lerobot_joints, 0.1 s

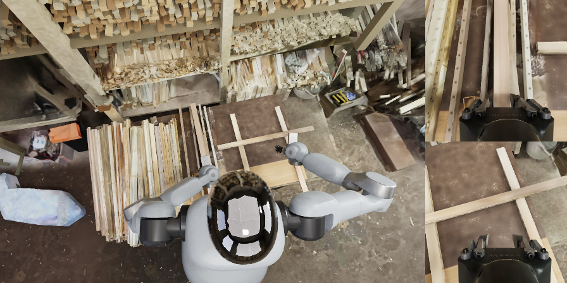R joints -39 28 -42 97 100 -20 40, 401 -337 143, 36 -3 -93, -12 -99 -1, 46. L joints 62 -64 29 -93 -83 16 -67, 327 89 74, 34 6 -94, 16 -99 0, 31. Camera -37 49 1579, 33 0 -94, -5 -100 -1
{"right_j1.pos": -39.0, "right_j2.pos": 28.3, "right_j3.pos": -42.4, "right_j4.pos": 97.2, "right_j5.pos": 100.4, "right_j6.pos": -20.0, "right_j7.pos": 40.3, "right_grip.pos": 46, "left_j1.pos": 61.7, "left_j2.pos": -63.5, "left_j3.pos": 28.5, "left_j4.pos": -93.1, "left_j5.pos": -83.4, "left_j6.pos": 15.6, "left_j7.pos": -66.8, "left_grip.pos": 30}

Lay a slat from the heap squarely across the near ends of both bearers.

{"right_j1.pos": -38.9, "right_j2.pos": 22.9, "right_j3.pos": -45.5, "right_j4.pos": 97.8, "right_j5.pos": 90.6, "right_j6.pos": -24.3, "right_j7.pos": 28.2, "right_grip.pos": 46, "left_j1.pos": 58.1, "left_j2.pos": -65.2, "left_j3.pos": 33.9, "left_j4.pos": -92.2, "left_j5.pos": -80.2, "left_j6.pos": 24.4, "left_j7.pos": -62.7, "left_grip.pos": 0}
